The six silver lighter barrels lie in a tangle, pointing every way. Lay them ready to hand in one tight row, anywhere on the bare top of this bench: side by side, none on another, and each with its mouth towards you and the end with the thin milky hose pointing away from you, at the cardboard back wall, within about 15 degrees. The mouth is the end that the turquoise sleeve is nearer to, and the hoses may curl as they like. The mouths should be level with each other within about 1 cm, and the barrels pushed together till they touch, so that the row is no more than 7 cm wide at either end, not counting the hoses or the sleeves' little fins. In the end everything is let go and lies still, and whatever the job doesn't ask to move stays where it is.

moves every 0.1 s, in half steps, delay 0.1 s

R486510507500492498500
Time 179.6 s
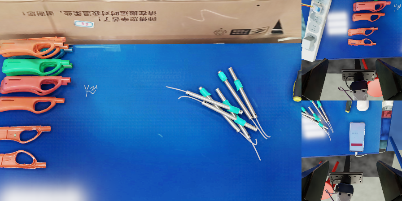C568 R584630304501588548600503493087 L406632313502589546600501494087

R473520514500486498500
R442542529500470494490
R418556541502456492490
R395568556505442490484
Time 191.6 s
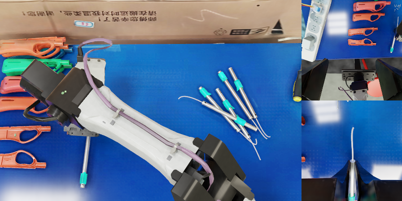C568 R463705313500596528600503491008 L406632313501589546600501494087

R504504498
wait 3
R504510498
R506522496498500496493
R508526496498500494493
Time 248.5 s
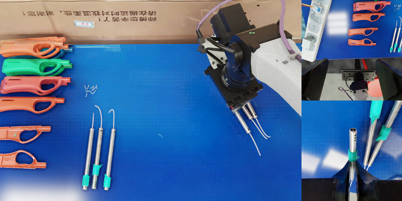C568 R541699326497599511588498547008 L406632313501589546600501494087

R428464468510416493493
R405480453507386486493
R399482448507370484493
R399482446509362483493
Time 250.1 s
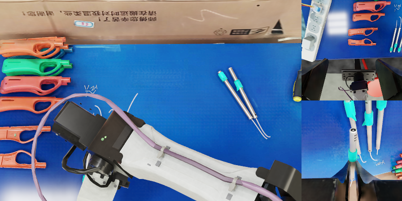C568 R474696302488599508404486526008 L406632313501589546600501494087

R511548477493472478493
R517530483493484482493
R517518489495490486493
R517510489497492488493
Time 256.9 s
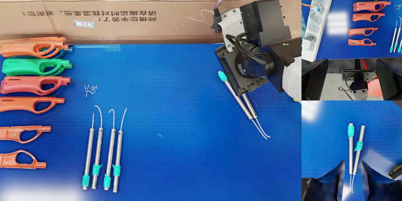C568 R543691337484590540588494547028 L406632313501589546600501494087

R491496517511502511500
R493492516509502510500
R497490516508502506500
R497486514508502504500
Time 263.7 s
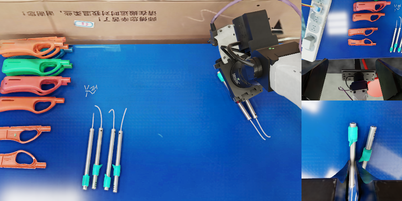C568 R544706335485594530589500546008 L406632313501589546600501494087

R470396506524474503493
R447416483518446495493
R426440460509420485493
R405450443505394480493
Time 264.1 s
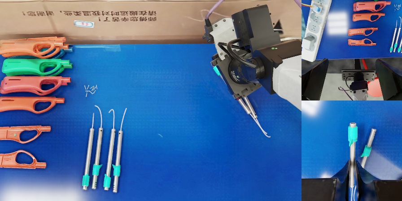C568 R539698335481592534582496556008 L406632313501589546600501494087

R396450438505376478493
R396450436507366482493
R400458430505362482493
R404466425503360484493
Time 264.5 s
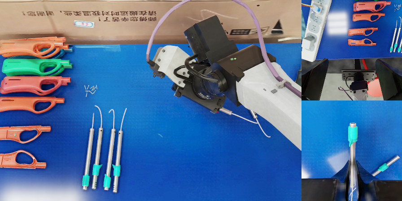C568 R521695327474594522536489592008 L406632313501589546600501494087

R403472423503360486493
R403480421501358488493
R405484417499358490493
R405482417498358494493
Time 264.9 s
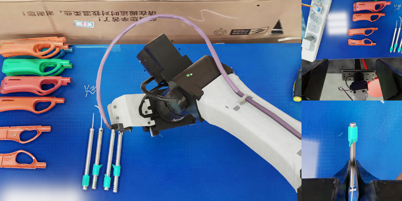C568 R502693317472596504469487594008 L406632313501589546600501494087

R405480415496358498493
R419492420492372498493
R433506422488384497493
R464524434482412493493
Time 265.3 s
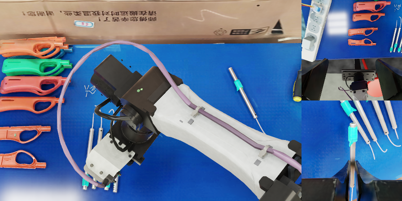C568 R484693306477596487417488555008 L406632313501589546600501494087

R485536443479434489493
R505534456481460489493
R514526465483476489493
R516510473486486493493
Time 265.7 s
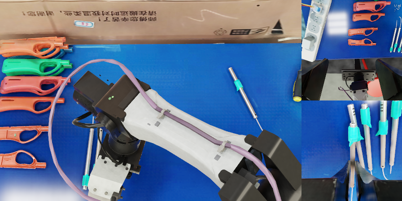C568 R479702300487596475404495529008 L406632313501589546600501494087

R515500479488490495493
R513490481492492496493
R511484483492494496493
R511482483492496498493
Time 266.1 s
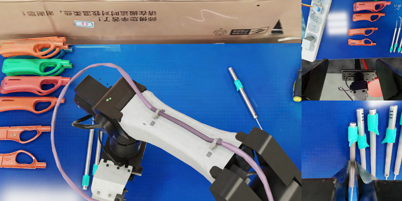C568 R480705299490596473403497526008 L406632313501589546600501494087

R511482483492496496493
R511484483492496496493
R509484483494496496493
R511484483494496496493
R511484483494496496493
R511484485494496496493
R511484485494496496493
R511484485494496496493
R511484485494496496493
R511484485494496496493
R511484485494496498493
R507488488
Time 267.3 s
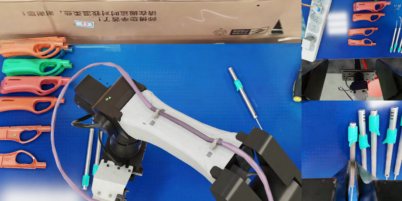C568 R481704299491595471403499525008 L406632313501589546600501494087

R506490492
R504490494
R502490496
R502490496
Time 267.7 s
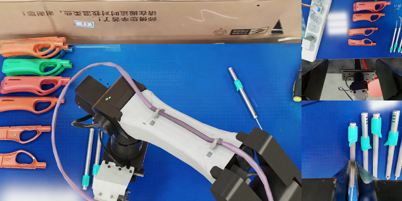C568 R481704298492595470403499524008 L406632313501589546600501494087

R502490496
R502490496
R502490496
R502490498
R502490498
R502490498
R502498496498500500493
R504506496498500498493
R506510494496500496493
R508514494496500496493
R506512496496500496514
R506510496496500496510
R504508496498500496508
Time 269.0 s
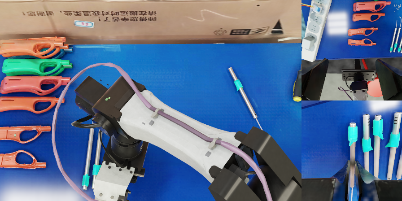C568 R481705297493595469403500524013 L406632313501589546600501494087

R504506496
R504506498
R504506498
R498484502502502504500
R494462504506502508500
R490440509509502514500
R487418511513502517500
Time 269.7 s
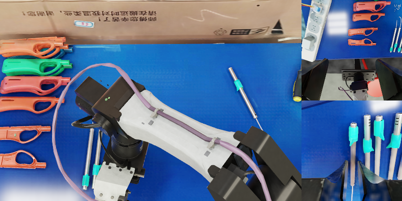C568 R482705297493595468403501524017 L406632313501589546600501494087

R497406518517514517500
R509406524519526515500
R542422536517556509500
R575446546514582501500
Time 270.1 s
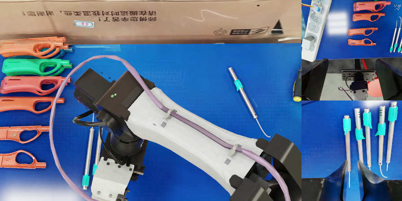C568 R481694299486596474404493528017 L406632313501589546600501494087

R598458565514612499500
R605458580518630499500
R607454588520642501505
R607450592522646505505
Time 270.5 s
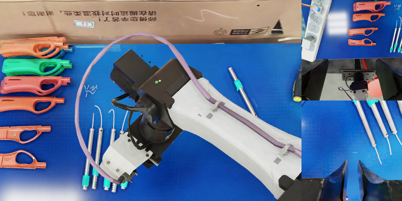C568 R498690306479596484430496571018 L406632313501589546600501494087

R609452592521650509506
R611452590521650511500
R611452590521652515500
R613452588521652517500
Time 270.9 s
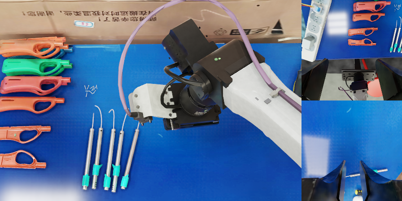C568 R518684317475597504494494600024 L406632313501589546600501494087

R613452590523652523500
R613450590525650525500
R603452582527636524505
R589454577529622524505
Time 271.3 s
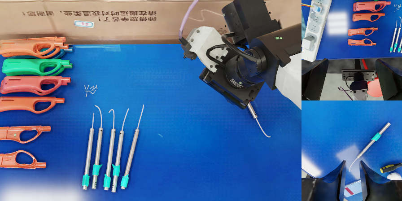C568 R539680326480595524563494578025 L406632313501589546600501494087

R562478563523594517500
R543500552517570511500
R524516541512544503500
R516528533508528500500
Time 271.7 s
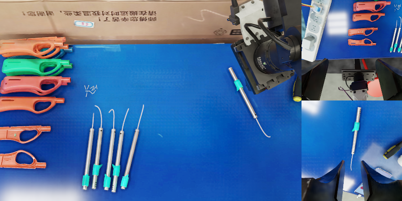C568 R548679331485593534590499544028 L406632313501589546600501494087

R512528529508518498500
R512520527510514495500
R512508527512512495500
R512502529514512495500
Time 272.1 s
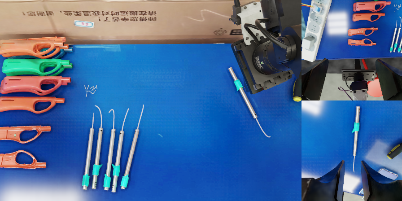C568 R548682331486594532592500539028 L406632313501589546600501494087

R512502529514510495500
R512502529514510495500
R512502529514510495500
R512502529514510495500
R512502529514508495500
R512502529514508495500
R512502529514508495500
R512502529514508495500
R512502529514508495500
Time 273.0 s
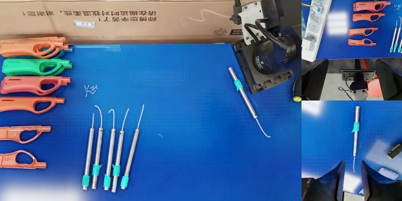C568 R548682331487594532593500538028 L406632313501589546600501494087

R509502526514508497500
R507502522510506497500
R505500516508504500500
R501496514506504500500
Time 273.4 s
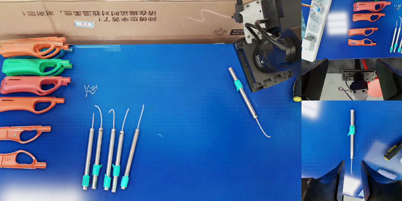C568 R550682333489593536593497536028 L406632313501589546600501494087

R501498512506502500500
R501498510
R501498510
R500498508
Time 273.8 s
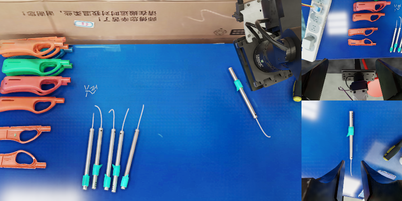C568 R550682334489593536594497535028 L406632313501589546600501494087

R500498508
R500498506
R500498506
R500498506
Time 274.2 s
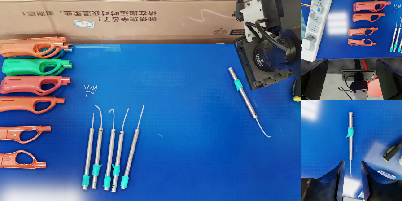C568 R550682334489592537594497535029 L406632313501589546600501494087

R502514502496502500500
R504530498490502499500
R504556494482502497500
R504572492478500495500
R503576488478500495500
R503572486478500495500
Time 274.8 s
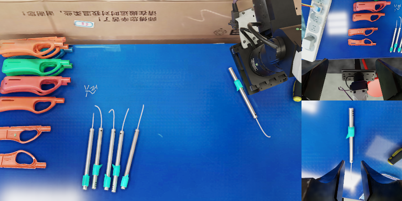C568 R550692333492596528594498535029 L406632313501589546600501494087

R503560486482500495500
R503554486484500497500
R503540488486500497500
R501534490490500499500
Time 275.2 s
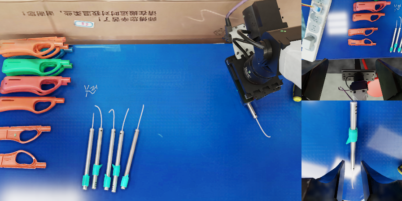C568 R551702330494598517594500535029 L406632313501589546600501494087

R502526492492500498500
R502522494492500498500
R502520492492500498500
R502520492492500498500
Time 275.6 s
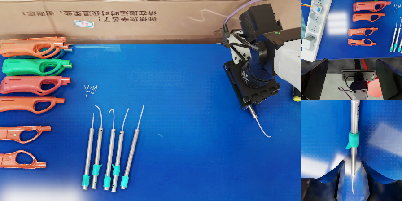C568 R551706329495599513594500535029 L406632313501589546600501494087

R502520492492500498471
R502520492492500498471
R501516490492500498486
R499516490492500500493
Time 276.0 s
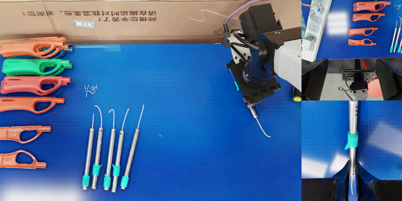C568 R552706330496599514594499535007 L406632313501589546600501494087

R499516490492500500493
R497516490492500500493
R496490498500500502493
R496466506506500504493
R495440512514500505493
R493414518522500507493
R481402517526486507493
R471402512526474505493
R447430491516442497493
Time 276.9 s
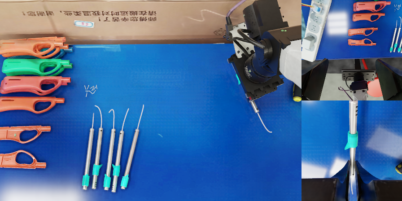C568 R551699332494598521594498535007 L406632313501589546600501494087

R426456470507416490493
R403470453503386486493
R397472444501370482493
R398472438501360482493
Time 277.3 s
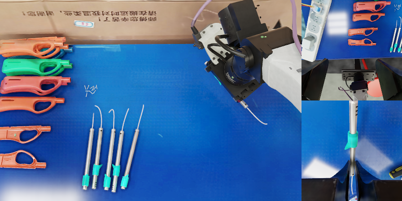C568 R539695331490597523573491568007 L406632313501589546600501494087

R400470436501356482493
R400470434501354486493
R400470434501352488493
R398470434501352490493
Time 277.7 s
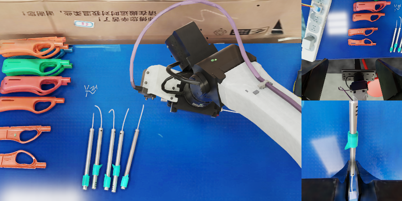C568 R521695324488598516511486598008 L406632313501589546600501494087

R396468434499350490493
R394468434500350492493
R390468436500350494493
R403488441496362494493
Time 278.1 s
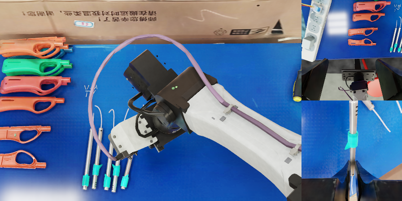C568 R503693315487599509443485581008 L406632313501589546600501494087

R416510441490376493493
R447538447481404487493
R467550450479428485493
R486544459479454487493
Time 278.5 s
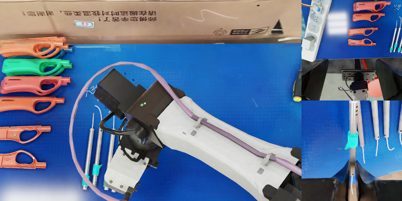C568 R490696309489599501408490539008 L406632313501589546600501494087

R496536462479472491493
R500518470484484495493
R501508476484490497493
R501500478486492497493
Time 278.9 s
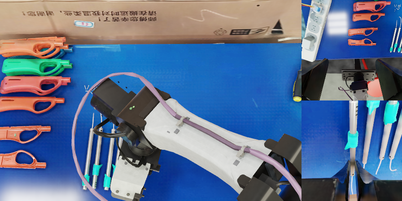C568 R490703307495600495404496527008 L406632313501589546600501494087

R501500478486494497493
R501496476488494499493
R501494476488494499493
R501494476488494499493
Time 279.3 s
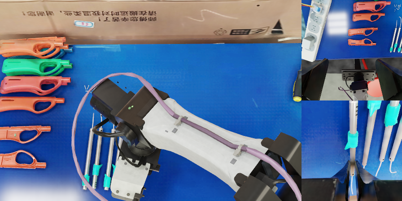C568 R490704307495600495404497526008 L406632313501589546600501494087

R501494476488494499493
R501494476488494499493
R501494476488494499493
R501494480490496499493
R501496486492498498493
R501498490
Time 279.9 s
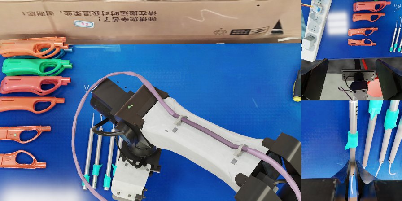C568 R490703305496600491403498525008 L406632313501589546600501494087

R502500492
R502500494
R502502494
R502500494
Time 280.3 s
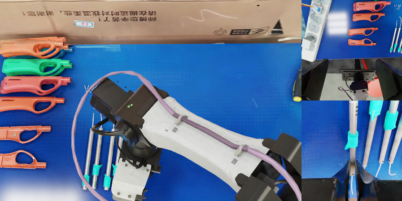C568 R490703305496599490403498525008 L406632313501589546600501494087

R500502494
R500502494
R500502496
R500502496
R500502496
R500502494
R502502494
R502500496
R502500496
R500500496
R500500496
hold
R500502496
R500502496
R502508494
R504514494496500496493
R506520492496500496493
R506526492494500494493
R506524492496500494493
R506522492496500494493
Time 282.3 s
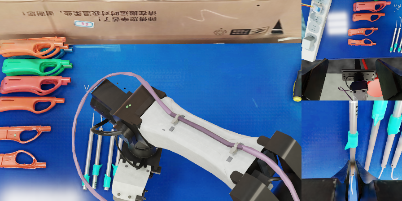C568 R490706304498599488403501525008 L406632313501589546600501494087

R504514494496500496514
R504512494498500498510
R504510494498500498508
R502510496
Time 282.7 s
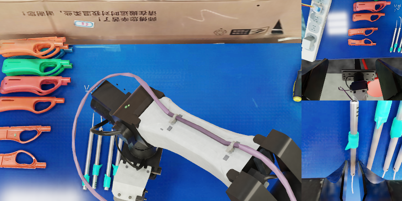C568 R491706304499599487403502525018 L406632313501589546600501494087

R502510496
R502510496
R498490500502500504500
R492470504506500508500
R488448507511500513500
R483426511515500517500
R485416511517512519504
R488416507517524517500
R498436500513550511516
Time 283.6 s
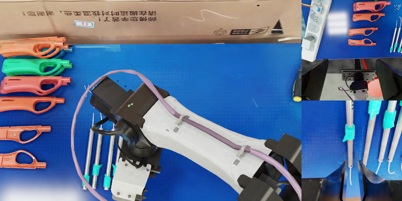C568 R490701305494599491404497526020 L406632313501589546600501494087

R508458492508574506513
R515470487506600504524
R521472487508618502516
R523470489510630503526
